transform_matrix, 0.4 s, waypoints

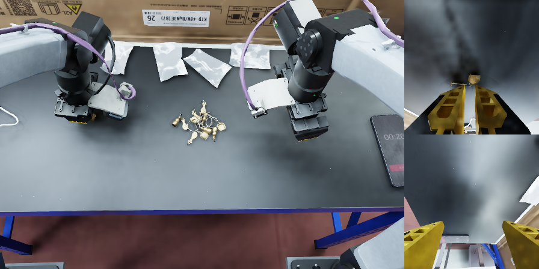R 314 -227 101, 8 -11 -99, 98 20 6, 92. L 346 206 13, 2 14 -99, -100 8 -1, 12. Camera 0 3 704, 39 -7 -92, -2 -100 7
right matrix: -0.187 0.979 0.082 0.314 0.974 0.195 -0.114 -0.227 -0.127 0.059 -0.990 0.101; gripper: 0.092
left matrix: -0.081 -0.996 0.024 0.346 -0.987 0.083 0.135 0.206 -0.137 -0.012 -0.991 0.013; gripper: 0.012

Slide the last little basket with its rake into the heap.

right matrix: -0.094 0.995 0.021 0.290 0.987 0.096 -0.127 -0.289 -0.128 0.009 -0.992 0.121; gripper: 0.093
left matrix: -0.133 -0.991 0.015 0.342 -0.980 0.134 0.146 0.141 -0.147 0.005 -0.989 0.016; gripper: 0.011
